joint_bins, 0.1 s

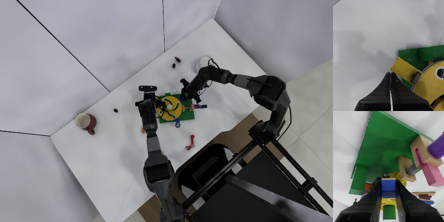R joints 18 119 -79 37 50 87, 381 -92 90, 3 50 -87, -100 7 1, 18. L joints -27 130 -105 -5 48 14, 471 51 93, 28 -23 -93, -62 -78 1, 0. Camera 240 140 1022, 15 -12 -98, -63 -78 0

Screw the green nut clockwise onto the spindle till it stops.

128 128 128 128 128 128 16 128 129 127 128 129 128 0
